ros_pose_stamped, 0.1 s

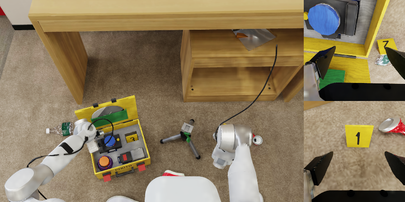R 554 -356 84, 63 -30 -72, -43 -90 0, 89. L 503 392 170, 27 12 -96, -39 92 0, 90. Camera -8 50 1581, 47 1 -88, 0 -100 -1
right_pose: {position: {x: 0.5542, y: -0.3559, z: 0.0843}, orientation: {x: 0.905, y: -0.203, z: 0.364, w: 0.083}}
right_gripper: {position: 0.0891}
left_pose: {position: {x: 0.5029, y: 0.3917, z: 0.1703}, orientation: {x: -0.198, y: 0.969, z: 0.030, w: 0.145}}
left_gripper: {position: 0.0897}

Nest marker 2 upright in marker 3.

right_pose: {position: {x: 0.5542, y: -0.3558, z: 0.0843}, orientation: {x: 0.905, y: -0.203, z: 0.365, w: 0.082}}
right_gripper: {position: 0.0896}
left_pose: {position: {x: 0.4972, y: 0.4627, z: 0.1659}, orientation: {x: -0.223, y: 0.963, z: 0.037, w: 0.147}}
left_gripper: {position: 0.0899}
